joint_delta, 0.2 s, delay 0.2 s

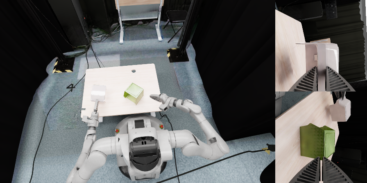R joints -100 -53 14 -124 -37 30 29, 453 -125 172, 57 67 -46, 30 36 89, 4. L joints 112 38 -4 -101 -117 -2 -33, 478 369 120, 99 -13 3, -5 -15 99, 19. Camera -140 23 1300, 50 -3 -86, -9 -100 -2

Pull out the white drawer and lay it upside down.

R501500500500502505495501 L452470517567442560482481
